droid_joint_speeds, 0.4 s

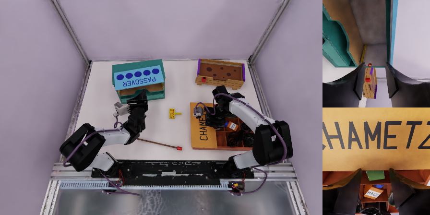R joints 14 85 55 -54 -14 -73, 242 -233 71, 3 26 -97, 100 -3 2, 56. L joints -41 81 23 52 -50 -89, 350 147 182, 98 16 -8, 10 -8 99, 40. Camera -159 29 954, 49 3 -87, 1 -100 -2

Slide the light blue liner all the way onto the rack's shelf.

[0.00, 0.00, 0.00, 0.00, 0.00, 0.00, 0.37, -0.01, 0.00, 0.00, -0.01, -0.02, 0.00, 0.56]
